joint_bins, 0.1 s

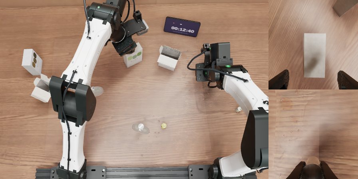R joints 2 98 58 -25 -2 0, 392 -232 64, 45 2 -89, 5 -100 0, 18. L joints -18 130 128 -74 13 44, 462 64 154, 15 -31 -94, -89 -45 1, 59. Camera 31 36 905, 32 1 -95, -1 -100 -1

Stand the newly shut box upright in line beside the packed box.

128 128 128 128 128 128 38 127 130 125 132 128 126 159
